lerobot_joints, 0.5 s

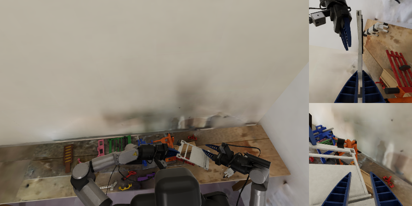R joints 8 -40 -53 -128 -109 81 -127, 328 -282 270, 67 67 -32, 71 -71 0, 34. L joints -74 65 -63 -119 -47 -21 33, 318 -104 274, -1 -96 -28, -32 27 -91, 6. Camera -65 41 1203, 65 -4 -76, -9 -100 -3
{"right_j1.pos": 8.1, "right_j2.pos": -40.4, "right_j3.pos": -52.6, "right_j4.pos": -128.2, "right_j5.pos": -108.8, "right_j6.pos": 80.9, "right_j7.pos": -126.5, "right_grip.pos": 34, "left_j1.pos": -74.0, "left_j2.pos": 64.6, "left_j3.pos": -63.3, "left_j4.pos": -119.3, "left_j5.pos": -47.2, "left_j6.pos": -21.0, "left_j7.pos": 33.4, "left_grip.pos": 6}

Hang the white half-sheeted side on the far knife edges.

{"right_j1.pos": 8.1, "right_j2.pos": -40.4, "right_j3.pos": -52.6, "right_j4.pos": -128.2, "right_j5.pos": -108.8, "right_j6.pos": 80.9, "right_j7.pos": -126.5, "right_grip.pos": 34, "left_j1.pos": -76.6, "left_j2.pos": 68.5, "left_j3.pos": -55.6, "left_j4.pos": -112.6, "left_j5.pos": -47.1, "left_j6.pos": -34.3, "left_j7.pos": 42.7, "left_grip.pos": 0}
